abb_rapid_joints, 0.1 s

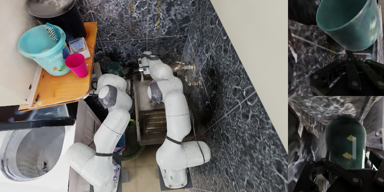R joints 3 62 7 -74 85 119 -135, 743 88 252, 19 93 -31, -98 19 -1, 88. L joints 140 -73 -116 -99 -126 103 -20, 754 230 239, 55 -54 -64, -81 -16 -56, 1. Camera -83 -37 1313, 47 -3 -88, -9 -100 -1
T_ROB_R: MoveAbsJ [3.2,62.4,7.1,-74.1,85.1,119.1,-135.1], vmax, fine, tool0;
T_ROB_R: g_MoveTo 88.4;
T_ROB_L: MoveAbsJ [140.2,-73.0,-115.7,-98.6,-126.5,102.6,-19.6], vmax, fine, tool0;
T_ROB_L: g_MoveTo 0.6;

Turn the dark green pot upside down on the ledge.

T_ROB_R: MoveAbsJ [4.0,64.4,7.0,-71.4,84.9,119.7,-133.3], vmax, fine, tool0;
T_ROB_R: g_MoveTo 87.9;
T_ROB_L: MoveAbsJ [140.9,-73.4,-115.4,-95.9,-128.3,104.4,-19.8], vmax, fine, tool0;
T_ROB_L: g_MoveTo 0.0;
